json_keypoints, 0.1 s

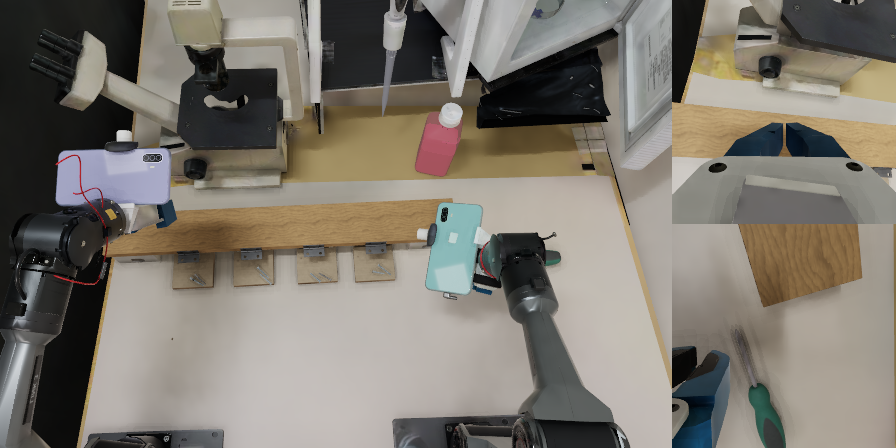R 303 -341 56, 26 -9 -96, 94 -22 27, 9. L 381 222 220, 58 -14 -80, 6 -98 21, 2. Camera 31 -43 973, 38 -2 -92, -4 -100 1
{"right": {"points": [271.7, -331.1, 171.5, 289.2, -338.1, 52.1, 316.5, -344.7, 60.1]}, "left": {"points": [311.1, 238.1, 316.2, 381.2, 210.9, 222.0, 379.9, 232.6, 217.4]}}

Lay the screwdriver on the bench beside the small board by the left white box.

{"right": {"points": [272.2, -367.9, 175.4, 287.5, -388.4, 57.3, 315.2, -393.1, 65.3]}, "left": {"points": [307.0, 265.2, 350.9, 384.4, 246.3, 260.5, 382.5, 268.9, 257.1]}}
